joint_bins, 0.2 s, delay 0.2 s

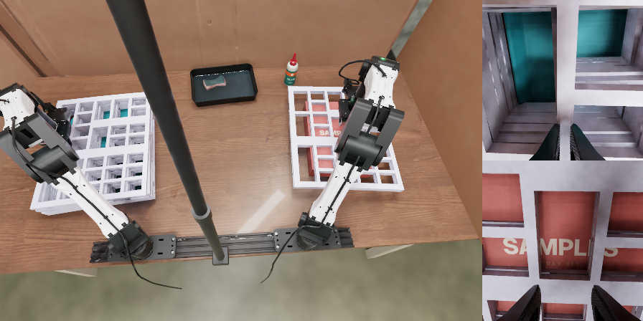R joints -28 117 102 -75 -4 -24, 357 -425 126, 4 1 -100, -6 -100 -1, 38. L joints 39 127 110 -72 1 35, 342 522 98, 5 -1 -100, 7 -100 1, 8. Camera -162 -45 873, 47 -2 -88, -5 -100 -1

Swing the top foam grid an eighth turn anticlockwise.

139 124 128 124 128 140 106 129 119 113 136 126 107 0
